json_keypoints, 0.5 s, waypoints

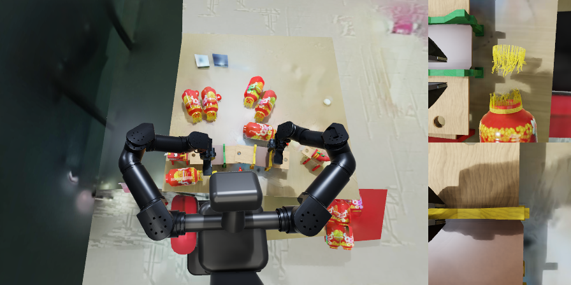R 388 -309 97, -1 1 -100, 17 98 1, 12. L 333 85 166, 0 0 -100, 1 100 0, 24. Camera 32 51 1326, 32 0 -95, -3 -100 -1
{"right": {"points": [388.3, -310.7, 217.0, 384.8, -324.9, 96.8, 390.4, -293.3, 97.2]}, "left": {"points": [332.5, 85.6, 285.9, 333.1, 107.6, 165.8, 332.5, 63.1, 165.9]}}

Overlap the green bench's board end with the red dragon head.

{"right": {"points": [388.0, -310.5, 215.4, 383.7, -332.1, 95.3, 391.5, -287.0, 95.6]}, "left": {"points": [332.4, 85.3, 285.7, 333.2, 107.8, 165.7, 332.6, 62.4, 165.8]}}
